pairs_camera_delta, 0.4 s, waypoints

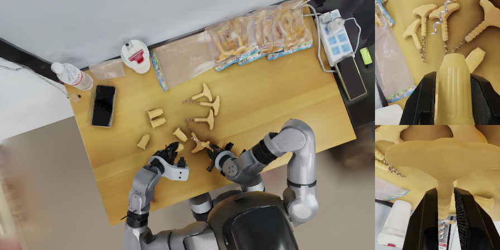R 76 76 861, -39 -32 87, -46 88 12, 12. L -33 76 820, 46 -45 76, -12 82 56, 25. Camera 978, 1 -4 -100

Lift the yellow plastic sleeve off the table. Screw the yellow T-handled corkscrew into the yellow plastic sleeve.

R: position x=+6 y=-12 z=-14 rotation rx=+10.5 ry=-3.6 rz=-17.9 grip=-12 | L: position x=+10 y=-5 z=-20 rotation rx=+5.2 ry=-4.9 rz=+4.6 grip=-25
